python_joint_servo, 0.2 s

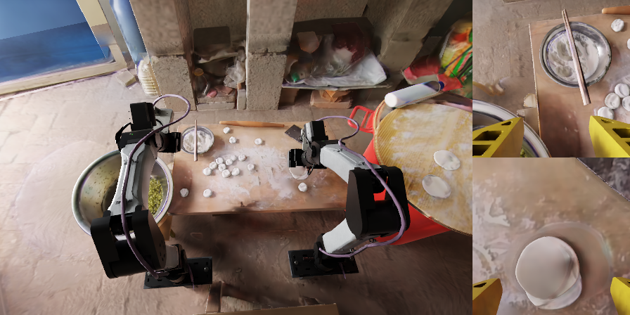R joints 1 89 51 -27 3 7, 344 -231 66, 42 -5 -91, -10 -99 0, 79. L joints 6 80 69 -40 9 11, 374 245 204, 62 -9 -78, -14 -99 0, 48. Camera -130 49 852, 54 -3 -84, -7 -100 -1
right.servo_j([0.024, 1.553, 0.887, -0.475, 0.053, 0.116])
right.gripper.move(0.079)
left.servo_j([0.111, 1.405, 1.197, -0.703, 0.159, 0.199])
left.gripper.move(0.048)

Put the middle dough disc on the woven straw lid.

right.servo_j([0.026, 1.559, 0.888, -0.477, 0.051, 0.115])
right.gripper.move(0.080)
left.gripper.move(0.049)
